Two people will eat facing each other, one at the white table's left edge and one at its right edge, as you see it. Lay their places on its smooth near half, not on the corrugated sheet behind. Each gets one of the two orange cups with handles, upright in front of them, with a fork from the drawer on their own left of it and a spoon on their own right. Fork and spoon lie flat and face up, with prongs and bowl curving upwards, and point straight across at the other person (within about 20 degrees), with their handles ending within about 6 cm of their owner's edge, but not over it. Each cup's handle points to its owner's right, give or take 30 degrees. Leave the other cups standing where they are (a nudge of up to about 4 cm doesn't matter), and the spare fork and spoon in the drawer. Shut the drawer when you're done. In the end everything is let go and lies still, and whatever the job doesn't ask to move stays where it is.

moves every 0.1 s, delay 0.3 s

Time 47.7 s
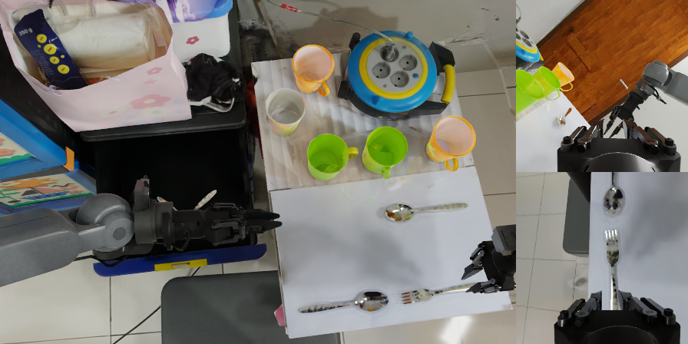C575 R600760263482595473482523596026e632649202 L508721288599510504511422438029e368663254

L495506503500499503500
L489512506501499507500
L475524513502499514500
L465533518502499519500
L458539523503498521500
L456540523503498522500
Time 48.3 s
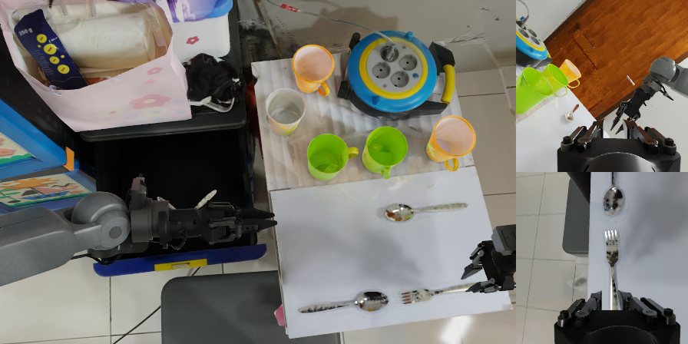C575 R600760263481595474482523596026e632649202 L505725289598518505517424437029e367662252

L454541524502498523505
L455541524503498524505
L456542523503499524505
L457541521502500523500e506494509
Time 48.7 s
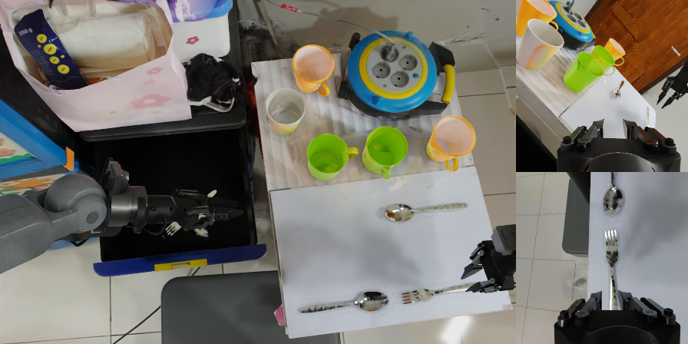C575 R600760263481595474482523596026e632649202 L486743299586550508543437435030e366655249

L459545521503500523500e509498515
L464548521503500522500
L472555514502501521500
L477560512502501520500
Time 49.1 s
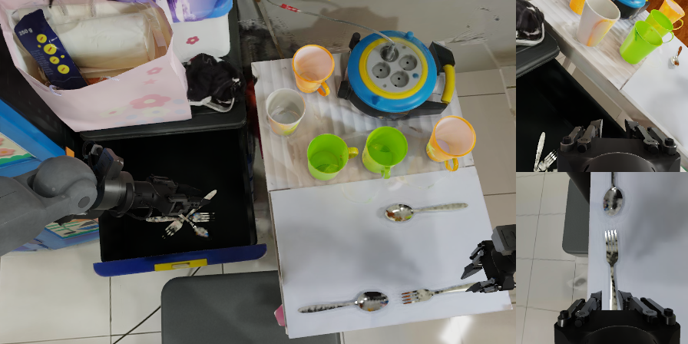C575 R600760263481595474482523596026e632649202 L470759307567574511560456433035e368652252

L487564507502503517500
L494565505502503515500
L499565502501503514500
L502564501501503513500
